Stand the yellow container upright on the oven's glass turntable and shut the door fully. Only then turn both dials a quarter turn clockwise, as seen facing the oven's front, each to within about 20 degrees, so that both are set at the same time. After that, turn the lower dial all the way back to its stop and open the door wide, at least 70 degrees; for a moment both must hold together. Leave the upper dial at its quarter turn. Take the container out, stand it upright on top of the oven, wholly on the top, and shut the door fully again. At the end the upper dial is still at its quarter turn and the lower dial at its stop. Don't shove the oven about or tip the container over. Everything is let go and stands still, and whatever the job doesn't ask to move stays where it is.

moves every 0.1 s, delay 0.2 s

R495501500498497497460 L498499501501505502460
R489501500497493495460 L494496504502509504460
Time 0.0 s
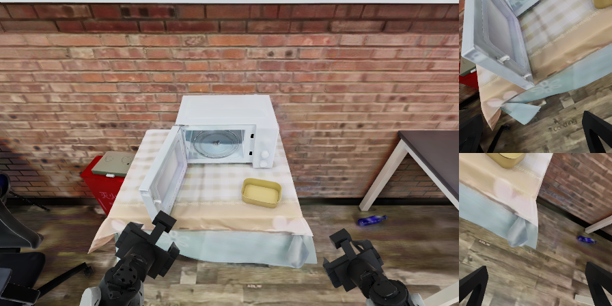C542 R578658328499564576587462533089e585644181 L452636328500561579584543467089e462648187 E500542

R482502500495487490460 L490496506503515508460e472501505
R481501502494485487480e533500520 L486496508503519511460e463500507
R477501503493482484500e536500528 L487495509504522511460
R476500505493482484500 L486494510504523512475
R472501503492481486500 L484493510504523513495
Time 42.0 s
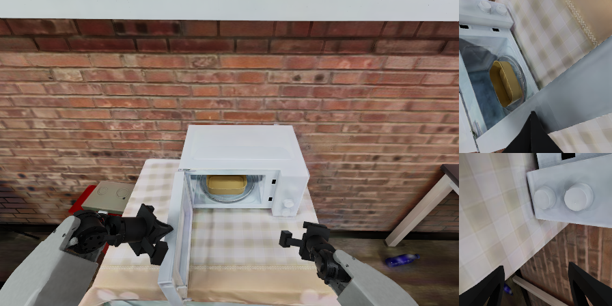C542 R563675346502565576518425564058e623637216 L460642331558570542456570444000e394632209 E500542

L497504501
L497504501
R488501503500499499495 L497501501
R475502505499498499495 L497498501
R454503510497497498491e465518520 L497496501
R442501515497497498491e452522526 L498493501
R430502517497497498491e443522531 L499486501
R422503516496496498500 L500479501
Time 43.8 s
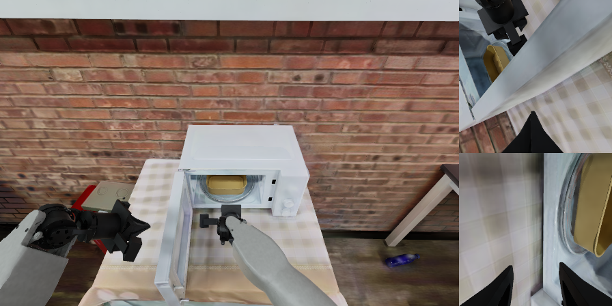C542 R499682374501574567501433574042e565647248 L446637331554573542456567441000e388627207 E500542

R498498519 L503494502
R499504503 L502495501
R500505497 L501497500
R500504498
R499503498
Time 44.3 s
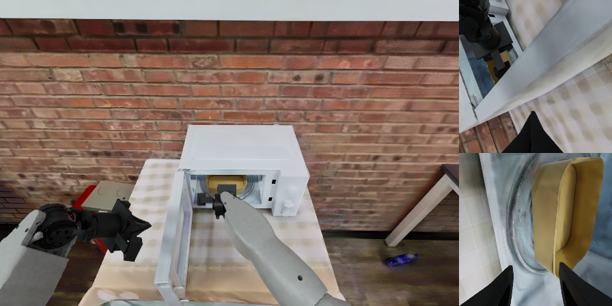C542 R498679386502572569501431572042e556642258 L446636331555572543456568442000e388627207 E500542

R499502499
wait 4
R500501510504500500500
R498502520507500500500
R497503527508499500500
R495502529508499500500
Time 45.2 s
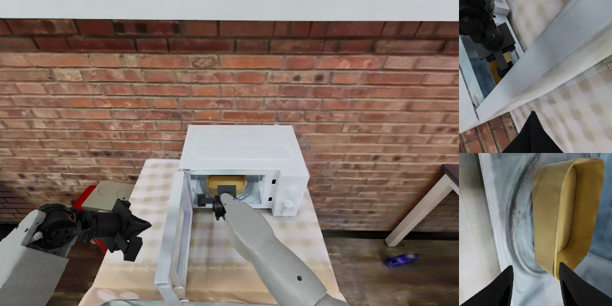C542 R499681387502571571500429571042e555642258 L446636331555572543456569442000e388627207 E500542

R495502525501499500500
R497506518493500500500
R498508513489500501500
R499509512488500501500e497481529
R499508509489500500500e499482527
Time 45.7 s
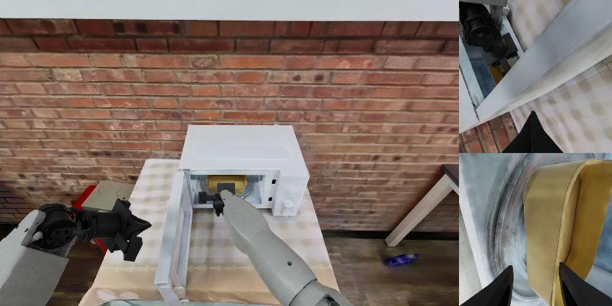C542 R498688397501572569499431572042e550637265 L446636331555572543456569442000e388627207 E500542

R501506508490500499500
R502501507495500499500
R500502501
hold
hold
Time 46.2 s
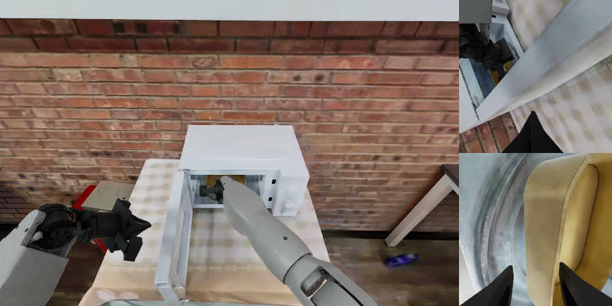C542 R498690400501580559499441580042e549631274 L446636331555572543456569442000e388627207 E500542

hold
R499499501500500501494
R499499501500500501494
R499499500500500500488
R499499500500500500488
R500500500500501500488
